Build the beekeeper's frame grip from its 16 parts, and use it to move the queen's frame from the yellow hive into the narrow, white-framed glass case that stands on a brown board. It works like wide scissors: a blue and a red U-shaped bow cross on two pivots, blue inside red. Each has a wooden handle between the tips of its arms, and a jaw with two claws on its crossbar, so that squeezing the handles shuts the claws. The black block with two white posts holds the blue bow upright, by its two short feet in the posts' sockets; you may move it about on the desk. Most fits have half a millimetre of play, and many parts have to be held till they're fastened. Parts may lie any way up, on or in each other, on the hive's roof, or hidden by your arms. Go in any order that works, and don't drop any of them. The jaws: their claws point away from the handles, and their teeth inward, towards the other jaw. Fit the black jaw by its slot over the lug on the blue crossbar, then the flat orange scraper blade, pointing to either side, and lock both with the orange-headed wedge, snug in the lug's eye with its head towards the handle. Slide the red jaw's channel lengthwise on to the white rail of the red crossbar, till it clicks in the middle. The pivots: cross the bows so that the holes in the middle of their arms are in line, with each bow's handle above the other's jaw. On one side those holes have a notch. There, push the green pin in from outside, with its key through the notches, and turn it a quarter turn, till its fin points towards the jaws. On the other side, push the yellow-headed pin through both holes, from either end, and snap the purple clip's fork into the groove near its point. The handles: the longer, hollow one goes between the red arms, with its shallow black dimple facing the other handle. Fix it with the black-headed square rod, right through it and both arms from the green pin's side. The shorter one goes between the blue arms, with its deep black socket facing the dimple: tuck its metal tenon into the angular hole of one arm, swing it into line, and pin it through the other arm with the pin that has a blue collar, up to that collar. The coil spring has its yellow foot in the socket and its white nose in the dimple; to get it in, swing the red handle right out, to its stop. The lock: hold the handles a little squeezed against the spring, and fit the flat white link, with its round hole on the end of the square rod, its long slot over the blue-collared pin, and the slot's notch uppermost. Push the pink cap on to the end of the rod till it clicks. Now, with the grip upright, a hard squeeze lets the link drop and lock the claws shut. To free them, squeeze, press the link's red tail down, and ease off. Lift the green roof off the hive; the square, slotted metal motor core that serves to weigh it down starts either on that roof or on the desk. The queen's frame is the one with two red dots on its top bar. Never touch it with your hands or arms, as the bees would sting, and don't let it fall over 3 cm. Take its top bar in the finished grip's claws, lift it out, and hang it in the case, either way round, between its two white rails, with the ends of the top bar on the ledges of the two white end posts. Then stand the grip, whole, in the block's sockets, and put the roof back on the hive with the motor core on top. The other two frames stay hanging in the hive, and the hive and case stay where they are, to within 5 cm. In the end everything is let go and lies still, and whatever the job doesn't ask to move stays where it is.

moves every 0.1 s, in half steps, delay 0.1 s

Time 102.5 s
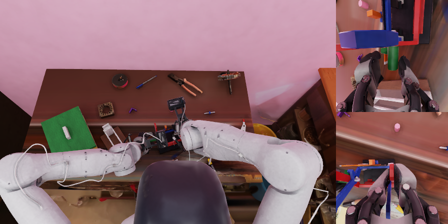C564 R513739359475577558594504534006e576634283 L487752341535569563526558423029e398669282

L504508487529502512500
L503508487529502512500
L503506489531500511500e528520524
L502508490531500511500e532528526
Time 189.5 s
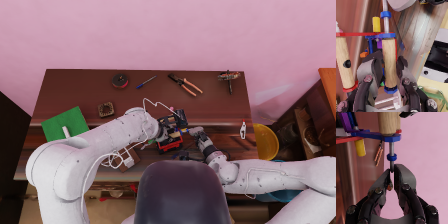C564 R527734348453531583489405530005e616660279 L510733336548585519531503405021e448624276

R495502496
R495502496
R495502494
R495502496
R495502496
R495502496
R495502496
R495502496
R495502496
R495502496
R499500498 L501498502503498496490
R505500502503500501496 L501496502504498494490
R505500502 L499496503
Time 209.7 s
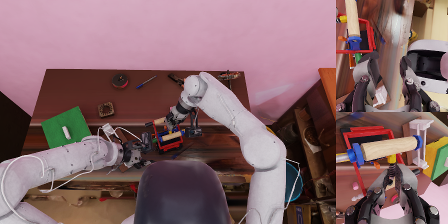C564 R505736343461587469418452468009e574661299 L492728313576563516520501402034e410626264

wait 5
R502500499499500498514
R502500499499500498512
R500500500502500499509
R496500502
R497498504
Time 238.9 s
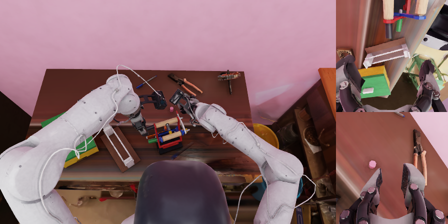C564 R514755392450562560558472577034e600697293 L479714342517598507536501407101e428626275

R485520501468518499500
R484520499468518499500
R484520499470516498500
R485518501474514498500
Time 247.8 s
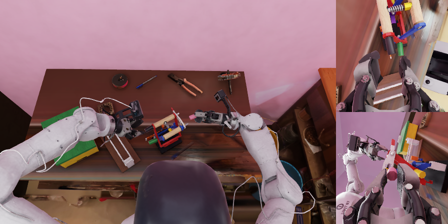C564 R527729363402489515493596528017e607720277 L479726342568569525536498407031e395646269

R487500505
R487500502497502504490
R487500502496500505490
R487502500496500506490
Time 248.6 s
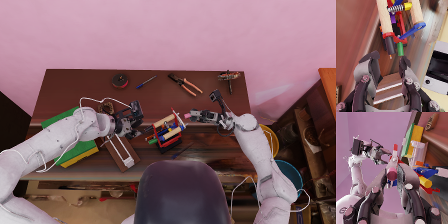C564 R523728364403484516488596526017e605722278 L479726342568569525536498407031e395646269

R504504503
R504504503
R503502501
hold
hold
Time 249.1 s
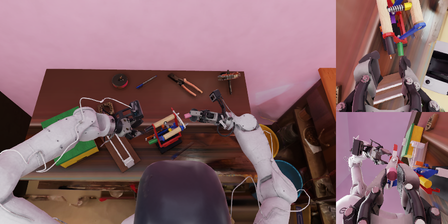C564 R523728364403484516488596526017e604721279 L479726342568569525536498407031e395646269

R503504501
R503504501
R503502501
R503502501
R497504508486496494490 L511514503500488500500
R491504514473492487490 L523526506500478500500
R491496509482494491490 L521522494498488501500
R490496507485494492490 L520520494498490501500
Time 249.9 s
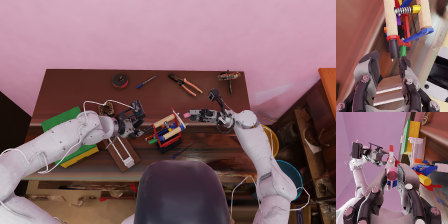C564 R521729366401491514493599513017e603719281 L481730343565569531545497411031e396646270

R490504507481492489490 L520520503500486500500
R489498510484492490490 L523522497500488500500
R494498505490496494490 L516512496500494500500
R492502506485494492490 L509504495
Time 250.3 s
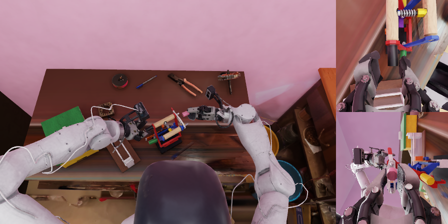C564 R520730367401498510498600501017e601716285 L484733344562569537553498415031e398646272

R489504510478492489490 L504500498
R488498511481494489490
R489498510481494489490
R491502509478492489490
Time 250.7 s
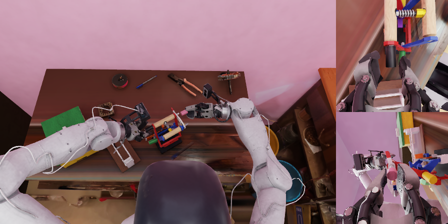C564 R518731368400507505506599486017e597713289 L484733344562569537553498415031e398646272

R489500510481492489490
R493498508490496494490 L502502499500500500469
R498498505 L502502499500500500469
L502500499500500500481
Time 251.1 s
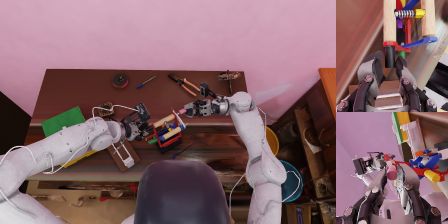C564 R516731370401511501510597478017e592710293 L484733344562569537553498415017e398646272

L502500499500500500484
L500500500500500500484
L500500500500500500484
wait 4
R497502499
R496502497
R494502496
R493504495
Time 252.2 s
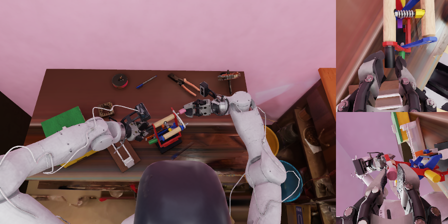C564 R515731369401511501511597478017e592710293 L485733344562569537553498415017e398646272

R493504495
R493502495
R492500493 L505500502
R490502494 L509500504
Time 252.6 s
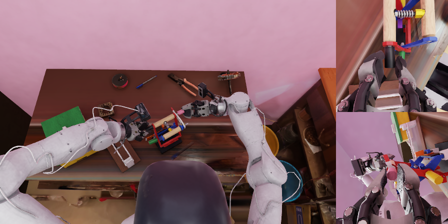C564 R513731368401512501512597478017e593710292 L485733344562569537553498415017e398646272

R493502495e505494502 L508500503
R493502495e507492501 L505500502
R489502492
R487500493
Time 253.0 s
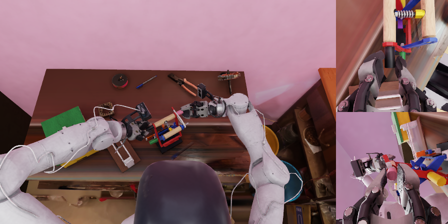C564 R513731368401512502511597478017e595710291 L485733345562569537553498415017e399646273

R489502492 L504500500
R489502492 L504500500
R489502492 L504500500
R491502491 L504500500
R491502491 L504500498
R489502492 L504500498
R489502492 L504500500
R491502491 L504500500
R491502491 L504500500
R491502491 L505500497
R491502491 L505500497
R491502491 L504500500
R491502491 L504500500
R497502495 L504500498
R504502500 L503500496
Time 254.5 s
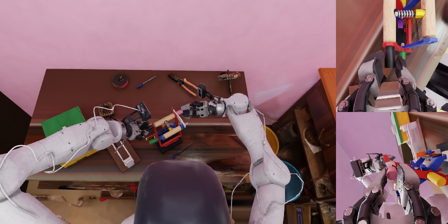C564 R512731368401512502511597478017e595710291 L485733345562569537553498415017e399646273

R503500501500496500514 L501500497500500500514
R501502502502498499512 L502500499500500500512
R501502502502500499510 L500500500500500500510
hold
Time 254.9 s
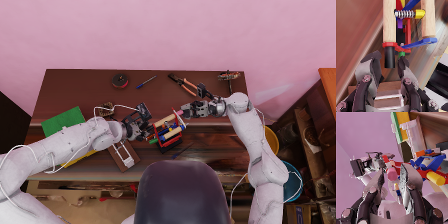C564 R513732368401512500511597478027e594709292 L485733344562569537553498415027e399646273

hold
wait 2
R516498501 L490488494
R530496501 L481480489
R535494502 L479476490
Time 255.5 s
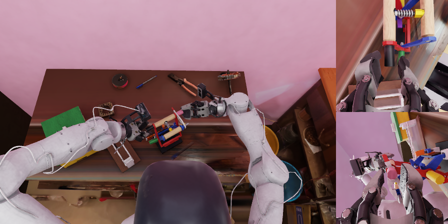C564 R516731368401512500512597478028e595709292 L483731343562569537553497415027e397645271

R521496502 L488486495
R517496503 L490488494
R516496501 L489490492
R519494502 L488488495
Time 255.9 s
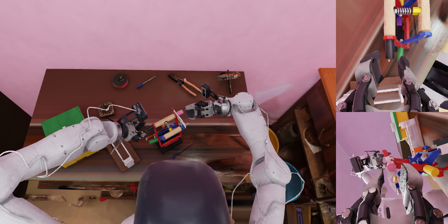C564 R519731368401512500512597478028e596708292 L482729342562569537553497415027e395645268

R519494502 L490488494
R517494503 L490488494
R518496504 L490488494
R514496502 L491492496
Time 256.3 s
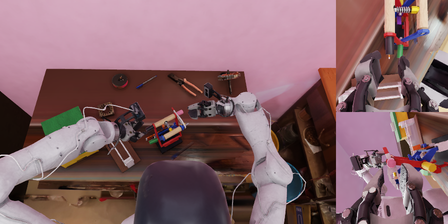C564 R522731368401512500512597478028e597708292 L480727341562569537553497415027e394645266

R508496503e505488502 L495496498
R503496501e505490502
hold
hold
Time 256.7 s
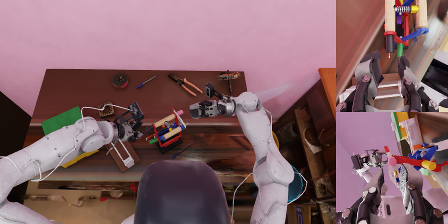C564 R522730368401512500511597478028e597706292 L479726341562569537553497415027e393644265

hold
L491498505501498502500e498500496
L468496516503492505500e494498488
L432490535508484512500e487494475
L395482554513474516500e481494463
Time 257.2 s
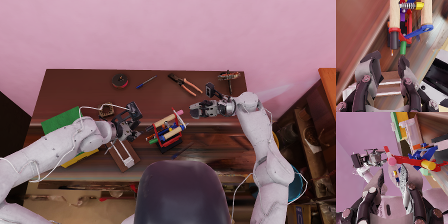C564 R522730368401512500512597478028e597706292 L470725345555571544559504420027e391644260

L362472564515464520500e477494451
L332464562514456522500e472498440
L310456555513450520500e468504433
L292452542514444518500e465514428
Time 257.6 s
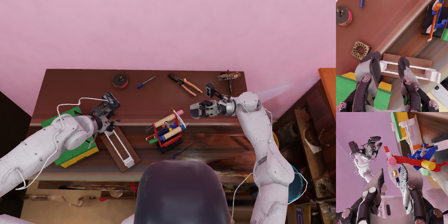C564 R523730368401512500512597478028e597706292 L435719357526573563580521443027e385645249

L282454522513440516500e466524425
L282462500508436512500e467536427
L292474481505434504500e468546433
L313490464501436497500e470558441
